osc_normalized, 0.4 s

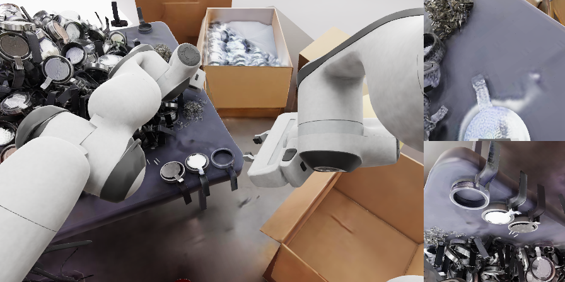R 421 -116 185, 37 73 -57, -89 46 0, 44. L 846 138 30, 54 31 -79, -7 -91 -40, 0. Camera 32 -32 696, 62 2 -78, 2 -100 -1

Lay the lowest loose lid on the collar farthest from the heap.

[0.000, 0.000, 0.000, 0.000, 0.000, 0.000, -0.15, -0.002, 0.009, -0.028, 0.000, 0.000, 0.000, 1.00]
